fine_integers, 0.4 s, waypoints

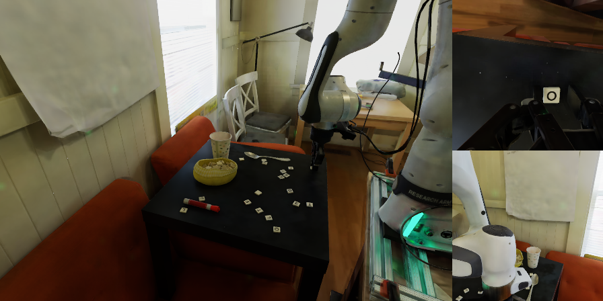R 280 -231 17, -1 0 -100, -29 96 0, 34. Camera 206 666 520, 41 -78 -47, -88 -47 1
28031,-23094,1696,4523,-31038,-22,3423

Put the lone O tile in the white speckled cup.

28266,-23330,966,4508,-31027,-39,3400
